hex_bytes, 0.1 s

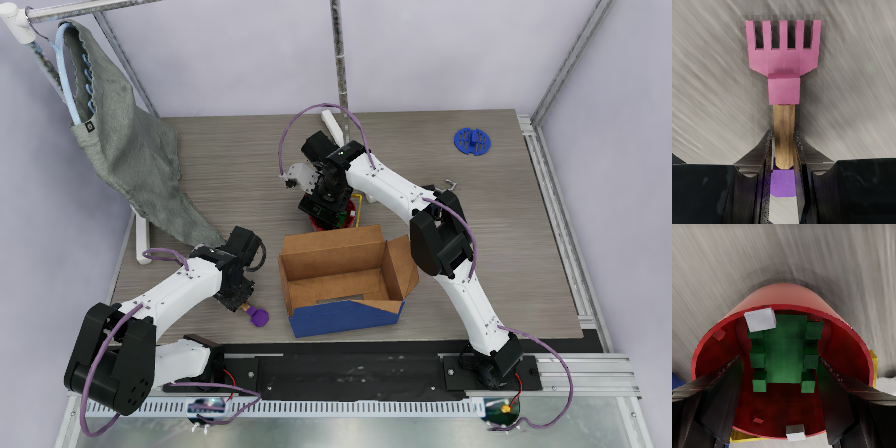R -25 893 548, -31 95 10, 36 1 93, 60. L -247 934 339, -27 94 20, 58 -1 81, 14. Camera 950, -1 86 51, 100 2 0

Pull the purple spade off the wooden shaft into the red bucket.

82E8077917F68277EC4FF800800800800800800FFF
